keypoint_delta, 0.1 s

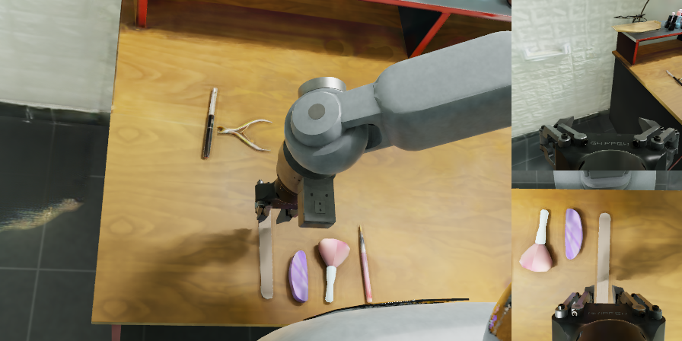R 207 816 350, 1 100 3, -100 1 -4, 27. L -422 566 246, 31 57 76, 93 -1 -37, 102. Camera 849, 20 86 46, 98 -22 0

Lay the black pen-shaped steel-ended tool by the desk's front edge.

R489478522492500500505499502
